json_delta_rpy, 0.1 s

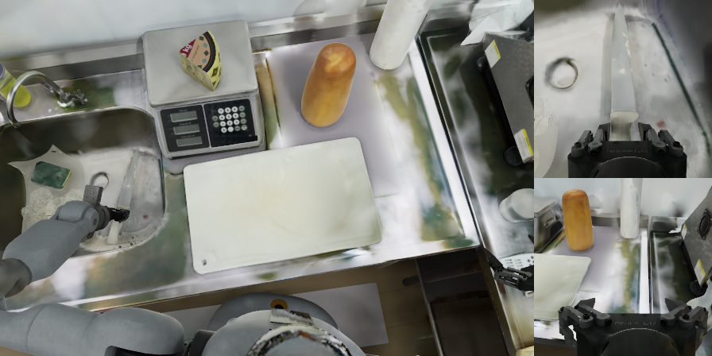R 309 -450 477, 76 32 -57, 40 -92 0, 102. L 344 552 42, 31 -1 -95, -3 -100 1, 43. Camera 87 41 1405, 30 4 -95, 13 -99 0

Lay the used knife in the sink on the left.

{"left": {"position": {"x": -0.2, "y": 0.4, "z": -1.5}, "grip": 0.00}}
